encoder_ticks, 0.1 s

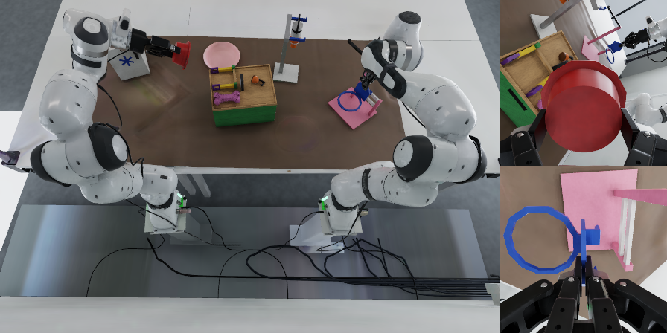R joints 17 -25 -24 -133 -11 112 -33, 434 -483 233, 1 -1 -100, 54 -84 1, 6. L joints -11 -23 18 -127 -55 94 42, 445 292 395, 7 -88 -48, -42 -46 78, 75. Camera -310 20 1193, 36 -1 -93, 1 -100 1
2237,1762,1778,534,1925,3319,1677,6,1927,1781,2254,608,1425,3114,2522,75

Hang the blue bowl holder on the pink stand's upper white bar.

2240,1799,1755,534,1929,3350,1628,0,1927,1781,2254,608,1425,3114,2522,35
